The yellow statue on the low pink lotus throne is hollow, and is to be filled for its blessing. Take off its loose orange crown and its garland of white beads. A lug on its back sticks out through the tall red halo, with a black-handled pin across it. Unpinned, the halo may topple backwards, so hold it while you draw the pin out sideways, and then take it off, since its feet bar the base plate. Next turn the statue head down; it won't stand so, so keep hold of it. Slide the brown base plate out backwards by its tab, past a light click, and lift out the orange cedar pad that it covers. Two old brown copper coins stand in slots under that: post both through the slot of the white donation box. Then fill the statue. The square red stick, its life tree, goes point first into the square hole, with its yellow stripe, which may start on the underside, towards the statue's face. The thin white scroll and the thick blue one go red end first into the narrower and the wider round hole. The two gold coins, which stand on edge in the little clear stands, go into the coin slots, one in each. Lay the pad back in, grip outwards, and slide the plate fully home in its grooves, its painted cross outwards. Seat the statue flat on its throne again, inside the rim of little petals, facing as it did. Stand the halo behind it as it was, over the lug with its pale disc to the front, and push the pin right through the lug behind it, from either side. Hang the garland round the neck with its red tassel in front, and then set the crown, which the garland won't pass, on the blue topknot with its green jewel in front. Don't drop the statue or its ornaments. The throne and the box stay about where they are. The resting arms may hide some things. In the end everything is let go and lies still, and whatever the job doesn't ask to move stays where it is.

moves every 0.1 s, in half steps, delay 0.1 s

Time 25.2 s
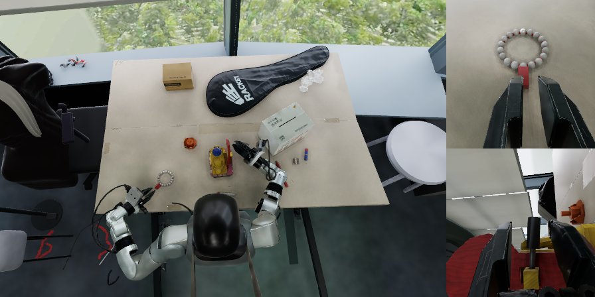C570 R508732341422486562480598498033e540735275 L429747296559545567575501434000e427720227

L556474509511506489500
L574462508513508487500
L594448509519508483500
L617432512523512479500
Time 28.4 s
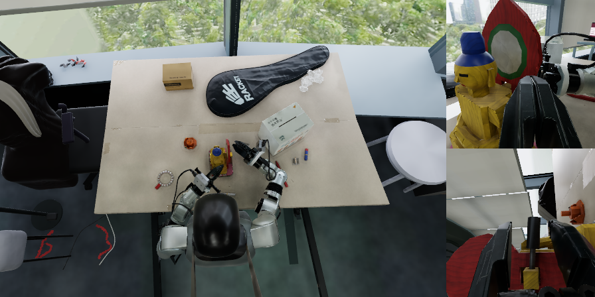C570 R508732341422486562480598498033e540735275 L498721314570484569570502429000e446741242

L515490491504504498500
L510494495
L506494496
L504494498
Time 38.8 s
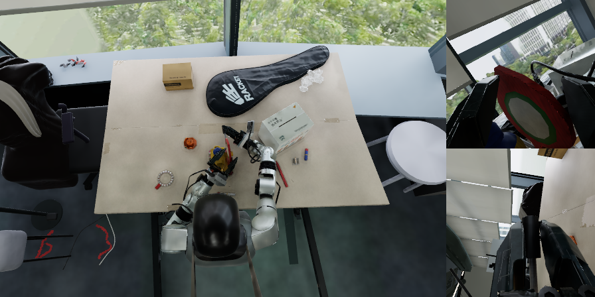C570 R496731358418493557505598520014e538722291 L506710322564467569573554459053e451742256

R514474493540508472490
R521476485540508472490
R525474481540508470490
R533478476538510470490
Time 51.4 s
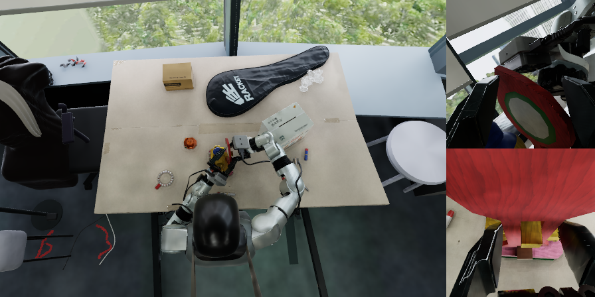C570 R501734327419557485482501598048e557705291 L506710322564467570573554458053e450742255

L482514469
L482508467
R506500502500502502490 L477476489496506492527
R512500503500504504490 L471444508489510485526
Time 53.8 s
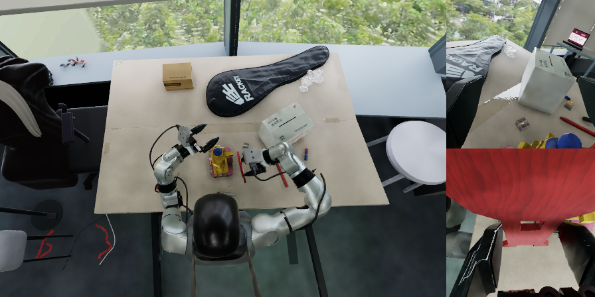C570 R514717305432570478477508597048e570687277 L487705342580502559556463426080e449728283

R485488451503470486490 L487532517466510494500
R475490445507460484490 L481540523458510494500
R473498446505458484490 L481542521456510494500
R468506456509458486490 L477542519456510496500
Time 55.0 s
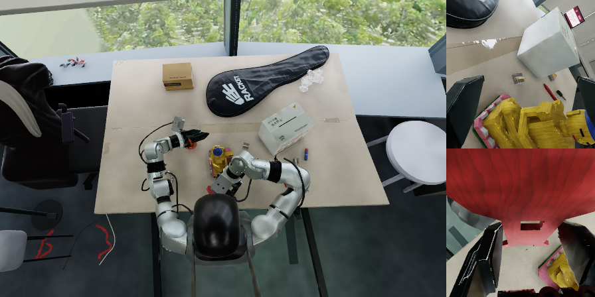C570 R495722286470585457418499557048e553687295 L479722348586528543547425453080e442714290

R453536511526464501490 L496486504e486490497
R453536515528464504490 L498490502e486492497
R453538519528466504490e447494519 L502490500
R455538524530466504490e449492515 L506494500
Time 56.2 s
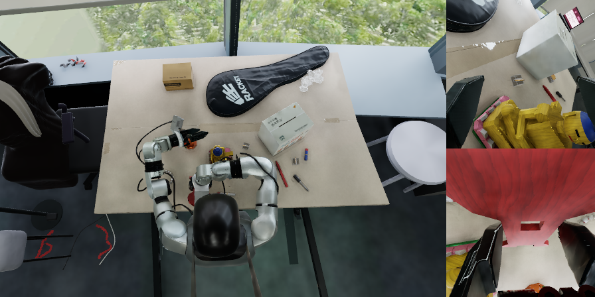C570 R472742296482598493403481487048e527690302 L478720349586527543547426452080e440712290

R468526540540472504490
R470522540540472504490
R472520543540474506490
R474518543542474506490
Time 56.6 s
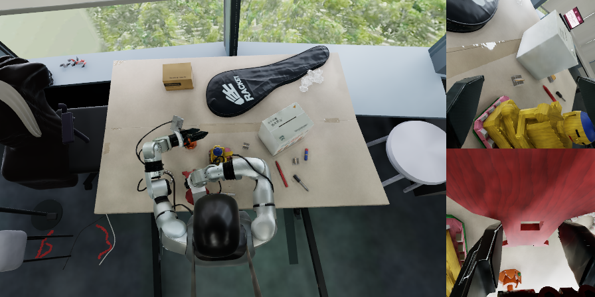C570 R468745301479597509406483469048e523690302 L478720349586527543547426452080e440712290

R476516545544474506490
R477514547546476505490
R479512547546478505490 Le490496495
R479510547546478507490 Le490496495
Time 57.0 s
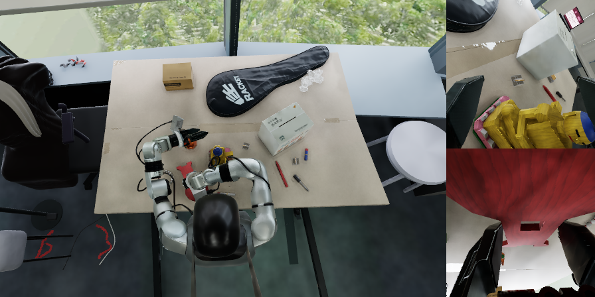C570 R464748308473592529413490452048e521691301 L478720349586527543548426452080e440712289

R481508549546480507490
R486532537536484504490 L506500498
R491556526524488503490
R495546516514494503490
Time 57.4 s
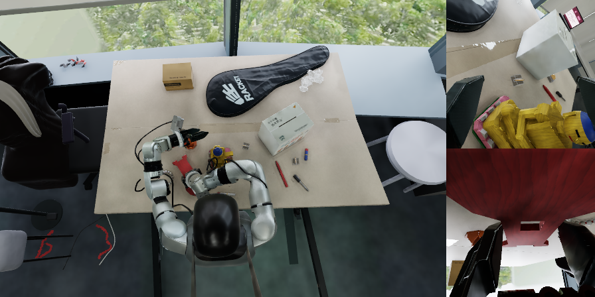C570 R462754313467584542418497442048e519693301 L479720349586527543547426452080e439712289

R497524514510498503490
R497512510506500500490
R498516506
R498516504
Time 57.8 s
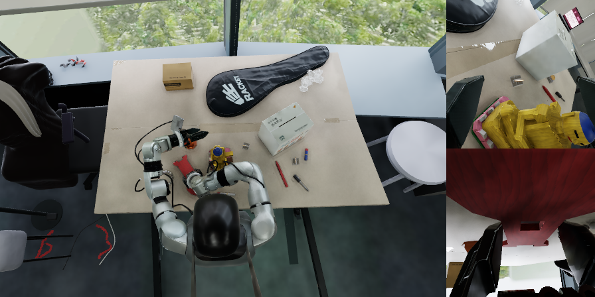C570 R462758314467583545419499442048e518697300 L479720349586527543547426452080e439712289

R498510504
R498504504
R498502504
R498502502
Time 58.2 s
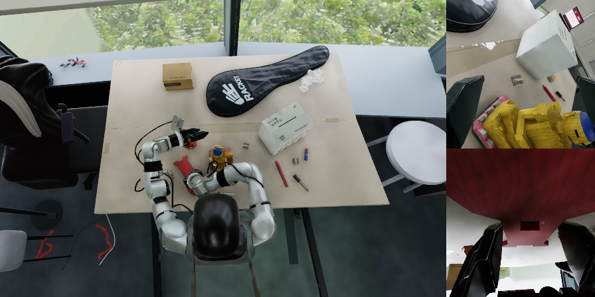C570 R462759315467583545418499442048e518698300 L479720349586527543547426452080e439712289

R498502502502498502515
R498502502502498502515
R498500502502498500512
hold
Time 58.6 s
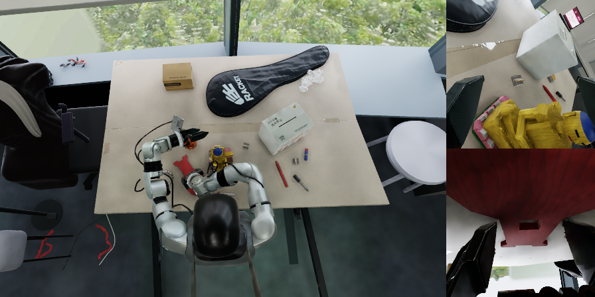C570 R461759315466582545419499441061e518698300 L479720349586527543547426452080e439712289

hold
hold
hold
R502484494
R507472490
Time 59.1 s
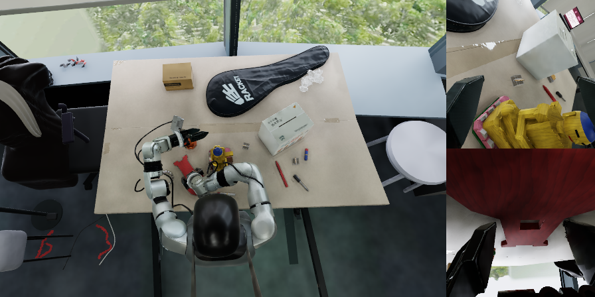C570 R462759315467582546419500441061e518698300 L479720349586527543547426452080e439712289

R507464484
R503476486
R503480488
R502480492
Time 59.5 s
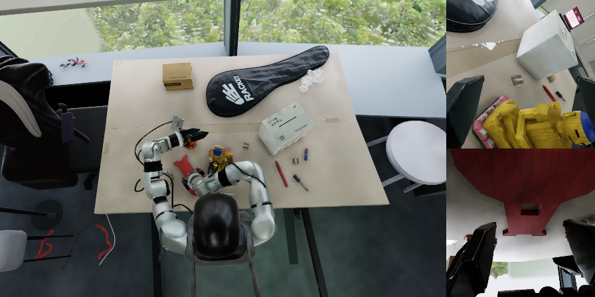C570 R463754313467582546419501441061e519695301 L479720349586527543547426452080e439712289

R502478492
R502480492
R502482492
R502480494
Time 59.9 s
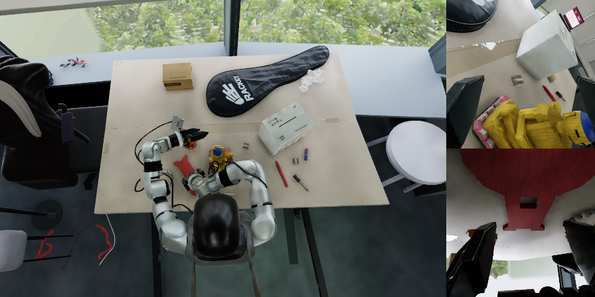C570 R464751312467582547419501441061e520693301 L479720349586527543547426452080e439711289

R502482492 Le490496495
R500488494 Le490496495
R500494496
R498496500
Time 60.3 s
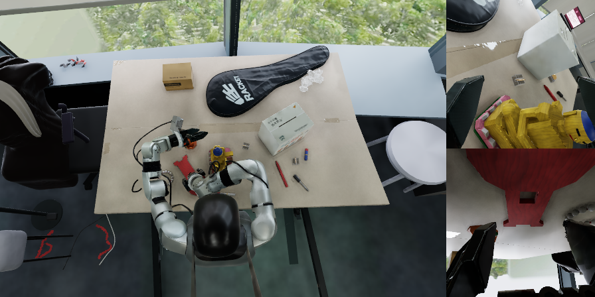C570 R464750312467582546419501441061e521692301 L479721348586527543547426452080e438711289

R498496500
R498496500
R498496500
hold
hold
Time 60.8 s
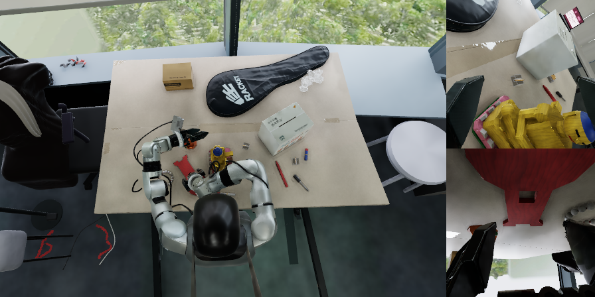C570 R464749312466582546419500441061e521692301 L479720349586527543547426452080e438711289

hold
hold
R511496491490512507475
R521494481481522515475
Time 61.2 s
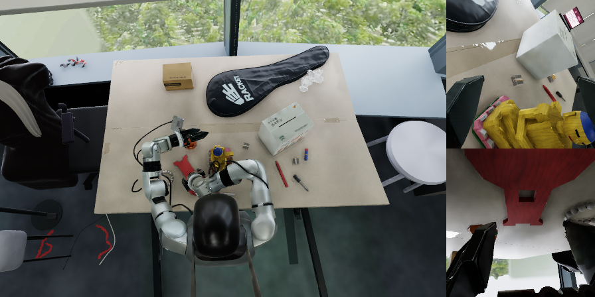C570 R464749312466582546418498443051e523693302 L479720349586527543547426452080e438711289

R530492472475530519485
R530490468473528519500
R532486470473528521500
R534484472473528521500
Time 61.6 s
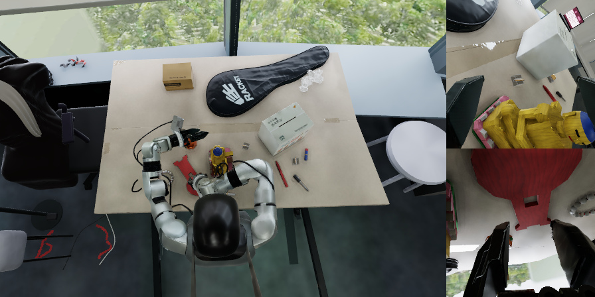C570 R470747308465585540410481461037e530695302 L479720349586527543547426452080e438711289

R536484472471526520500
R536482470471524522500
R540482472471524522500
R540478472471524522500
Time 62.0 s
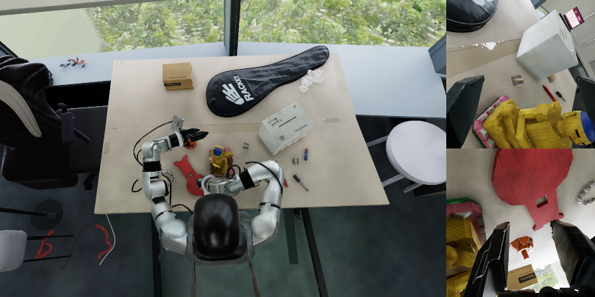C570 R478744305461586532408465482037e541697300 L479720349586527543547426452080e438711289

R539478474469522522500
R541478474469520522500
R541478476469520522500
R541478476467518522500e571506454
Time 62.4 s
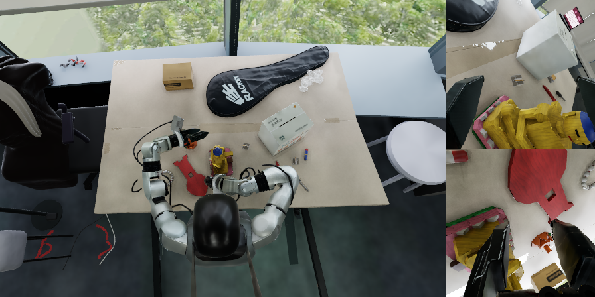C570 R486741303455586525412452505037e553697294 L479720349586527543547426452080e438711289

R541478478467518522500e567500448
R541476484467518522500
R537474488467516522500
R537476488465516522500
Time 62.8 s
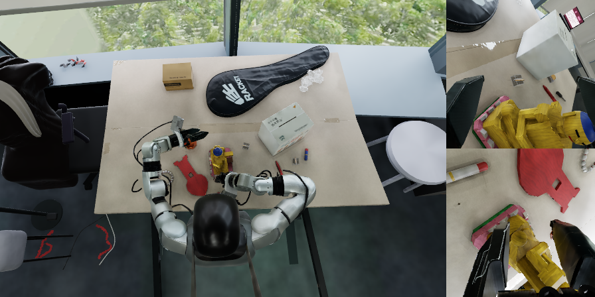C570 R495737301448584516421445527037e565695285 L479720349586527543547426452080e438711289

R538478494465518522500
R538478494463518524500
R534478500463518524500
R534478504463518524500
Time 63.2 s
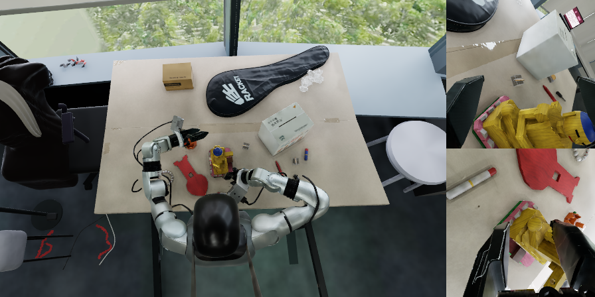C570 R504732302438579506434444550037e571690275 L479720349586527543547426452080e438711289

R534478510461518522500
R533480514461520522500
R531482518461520520500
R531486522461522520500
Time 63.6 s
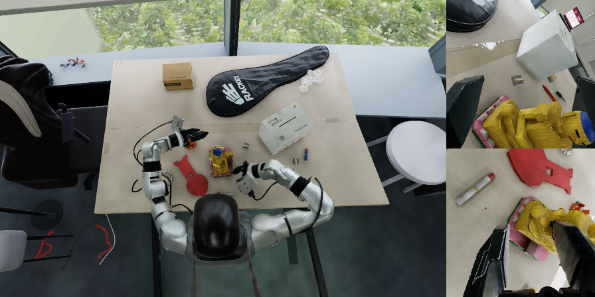C570 R509729305431573499445449566037e572689273 L479720349586527543547426452080e438711289

R527488525459522520500
R524490529457522520500
R520492533457522518500
R518492539459522516500
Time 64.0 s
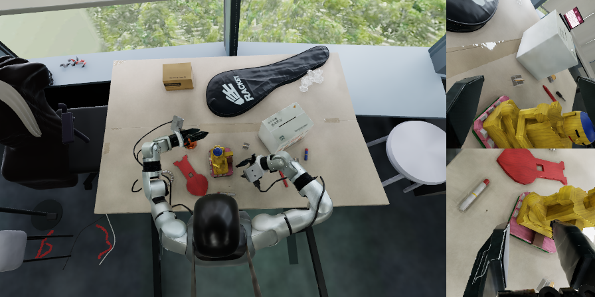C570 R513727310424564492459462583037e571691275 L479720349586527543547426452080e438711289

R514496545459522514500
R511498549459522514500
R505502550459522512500
R503502548463520510500
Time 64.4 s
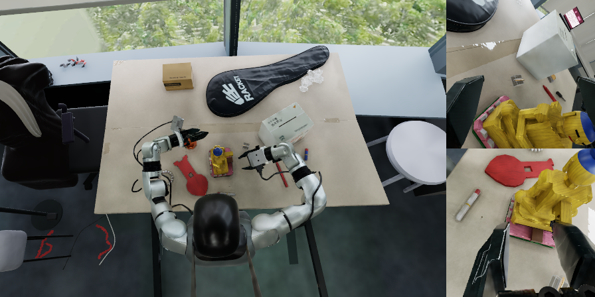C570 R514726318418556487471479594037e568695280 L479720349586527543547426452080e438711289

R502504540471518508500
R502504532478514507500
R499504526482510505500
R497504522486508503500
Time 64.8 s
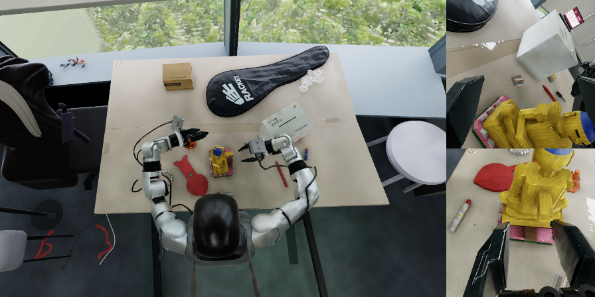C570 R513726325415550486480493598037e564698286 L479720349586527543547426452080e438711289

R499504518488508503500
R499502516488506503500
R497502516488506503500
R497502516490506503500
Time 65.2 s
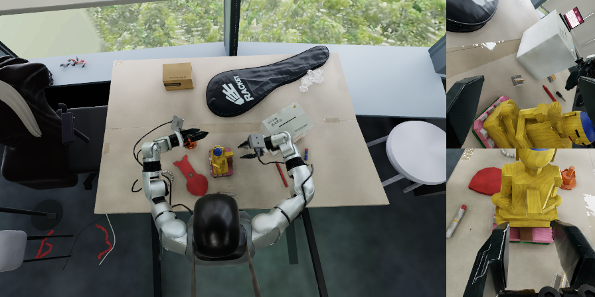C570 R512727328414549486483498599037e562699288 L479720349586527543547426452080e438711289

R497502510492504502500
R500500506
hold
hold
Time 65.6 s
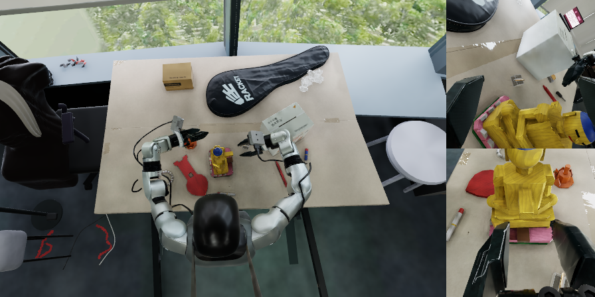C570 R512727329413548487486502599037e561699289 L479720349586527543547426452080e438711289

hold
hold
hold
hold
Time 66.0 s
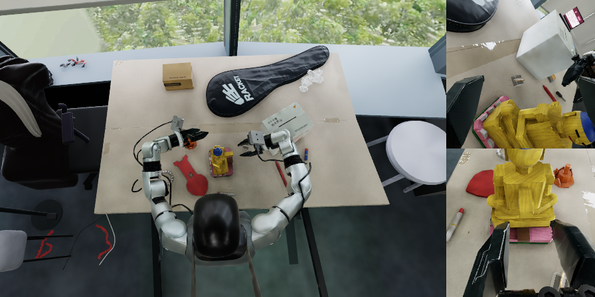C570 R512727329413548486485502599037e560699290 L479720349586527543547426452080e438711289

hold
hold
R478514497
R456526494502500504500
R444534491
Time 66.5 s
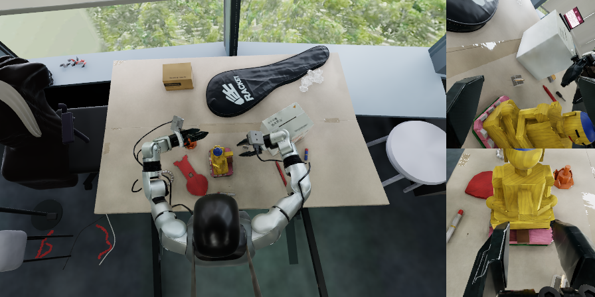C570 R509728329412546487485501599037e560700290 L479720349586527543547426452080e438711289

R447538489
R460530492
R474524495
R490514497
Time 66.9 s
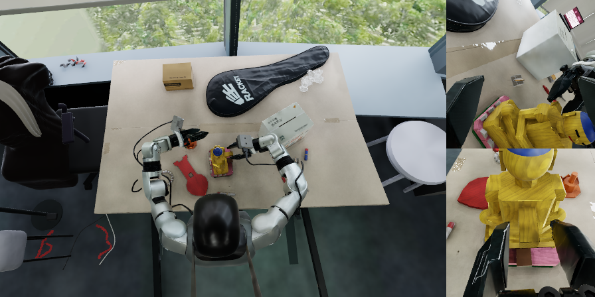C570 R501733328412545487485501599037e558703291 L479720349586527543547426452080e438711289

R496510498
R500508498
R502508498
R500506496498500498463
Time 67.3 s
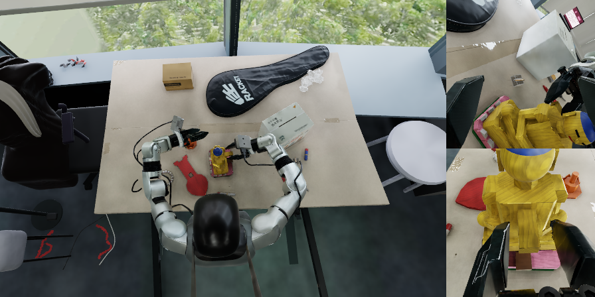C570 R500733328412546487485501599029e558703291 L479720349586527543547426452080e438711289

R502506496498500498463
R500504498498500498478
R502504500500500498485
R502504502500500498484
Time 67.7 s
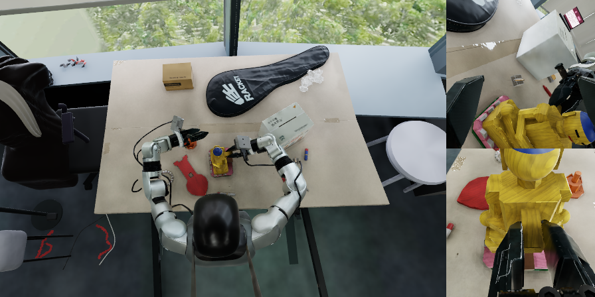C570 R500733327412546486485501599016e558703291 L479720349586527543547426452080e438711289

R502504502500500500484
hold
hold
R500494500
R500488500
